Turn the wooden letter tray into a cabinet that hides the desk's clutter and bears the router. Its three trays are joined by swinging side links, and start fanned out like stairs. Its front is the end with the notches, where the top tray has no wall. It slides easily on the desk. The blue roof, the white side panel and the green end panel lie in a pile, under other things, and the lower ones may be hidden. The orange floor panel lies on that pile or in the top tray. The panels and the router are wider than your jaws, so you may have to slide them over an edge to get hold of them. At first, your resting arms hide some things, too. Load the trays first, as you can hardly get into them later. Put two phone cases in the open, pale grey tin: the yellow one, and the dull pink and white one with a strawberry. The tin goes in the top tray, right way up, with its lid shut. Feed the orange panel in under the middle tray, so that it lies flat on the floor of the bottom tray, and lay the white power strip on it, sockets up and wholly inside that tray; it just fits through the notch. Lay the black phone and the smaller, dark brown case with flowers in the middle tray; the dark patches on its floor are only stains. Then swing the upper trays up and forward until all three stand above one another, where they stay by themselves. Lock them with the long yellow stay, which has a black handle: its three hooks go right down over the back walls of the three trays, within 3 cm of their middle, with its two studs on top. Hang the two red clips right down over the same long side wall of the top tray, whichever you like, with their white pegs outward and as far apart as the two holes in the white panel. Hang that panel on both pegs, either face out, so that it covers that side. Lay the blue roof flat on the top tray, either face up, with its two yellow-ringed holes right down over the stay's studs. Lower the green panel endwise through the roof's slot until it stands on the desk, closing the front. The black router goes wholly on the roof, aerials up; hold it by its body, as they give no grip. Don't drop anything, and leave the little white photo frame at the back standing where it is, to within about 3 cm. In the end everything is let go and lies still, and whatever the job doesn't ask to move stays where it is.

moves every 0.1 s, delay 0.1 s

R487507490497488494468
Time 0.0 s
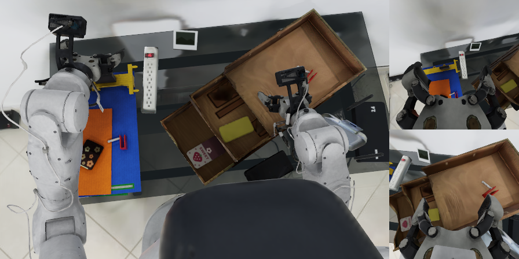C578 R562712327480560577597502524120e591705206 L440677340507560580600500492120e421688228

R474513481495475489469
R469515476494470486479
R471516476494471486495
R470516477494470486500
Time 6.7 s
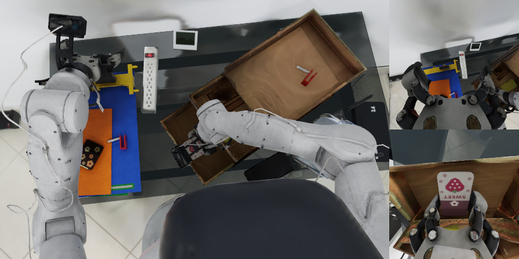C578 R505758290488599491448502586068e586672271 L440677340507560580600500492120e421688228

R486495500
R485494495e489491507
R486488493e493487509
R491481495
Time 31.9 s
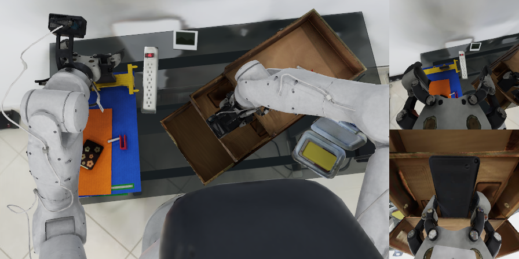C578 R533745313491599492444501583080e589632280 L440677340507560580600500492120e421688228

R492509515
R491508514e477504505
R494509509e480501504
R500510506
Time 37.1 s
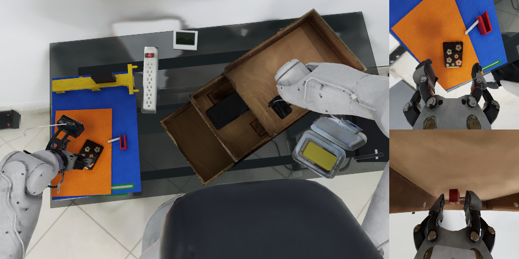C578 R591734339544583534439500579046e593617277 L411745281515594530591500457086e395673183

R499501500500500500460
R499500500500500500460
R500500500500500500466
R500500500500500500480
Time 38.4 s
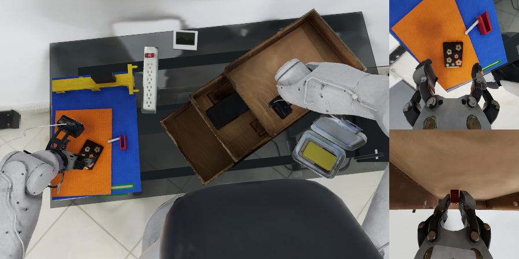C578 R591731338544583533438501579020e593615276 L411745281515594530590500457086e395673183

R494474496499505507490
R487485491497510514490
R481493489496514520490
R479498488495516524490
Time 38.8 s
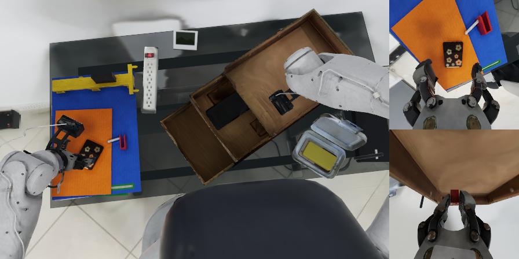C578 R588724335535590526447496585020e598609272 L411745281515594530590500457086e395673183

R477498490495518526490
R476496493496519527490
R475494496497520527490
R476491500499521526490
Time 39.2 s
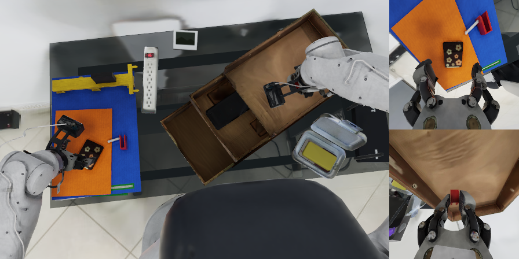C578 R578724330504599512474489596020e608611268 L411745281515594530590500457086e395673183

R478489502500521525490
R480487505500521524490
R481486507501522524490
R483483511502523524490
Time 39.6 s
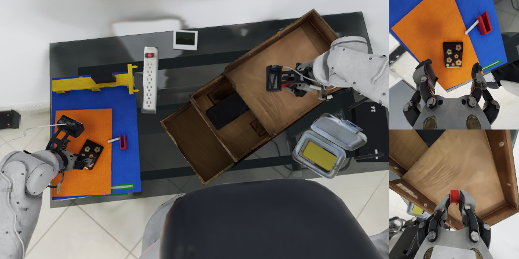C578 R569720331473595515509487599020e617614262 L411745281515594530590500457086e395673183

R486482512502523524490
R491480516504524523490
R495481516504525521490e524519478
R501481517504525520490e522521477
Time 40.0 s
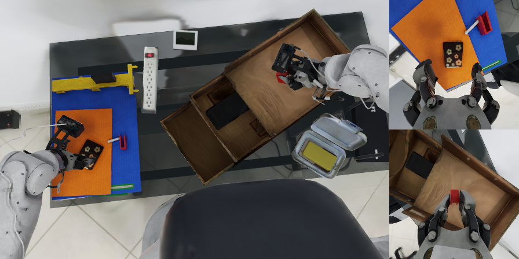C578 R564712337452582532546493588020e626619255 L411745281515594530590500457086e395673183

R504482518505525519490
R510483519505527517490
R513484518505527516490
R520485517506528514490
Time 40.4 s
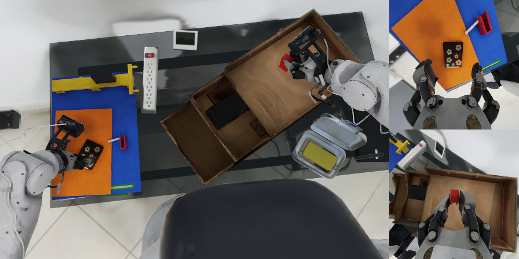C578 R569704347451563560580505560020e634626247 L411745281515594530590500457086e395673183

R524487515505528513490
R528490512505529511490
R532491511505530509490e505515491
R534496506503530507490e504515494
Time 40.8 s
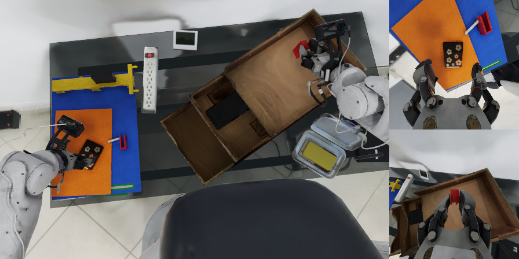C578 R580700354470553580596514526020e636630243 L411745281515594530590500457086e395673183

R536498503503530506490
R539501498502531503490
R542503494500532501490
R538506489498531500490
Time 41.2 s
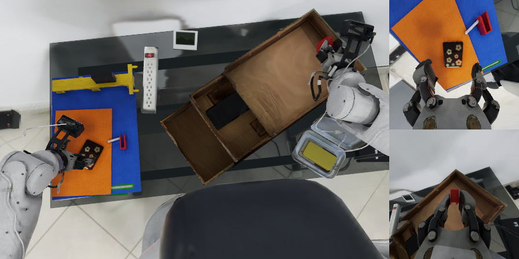C578 R598699355508549587596519480020e636635243 L411745281515594530590500457086e395673183

R536508485497530499490
R536511480495529497490
R536513476493529496490
R531514474491526494490
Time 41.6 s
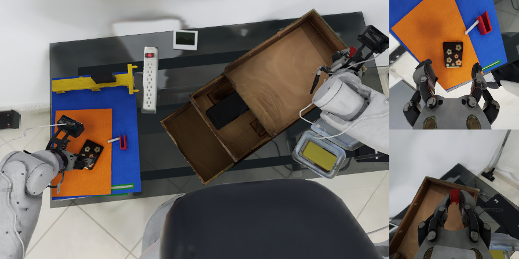C578 R615704347546553571578515439020e633637249 L411745281515594530590500457086e395673183

R530512474491525493490e481488526
R517514485495515496490
R506518496498505498490
R502513498
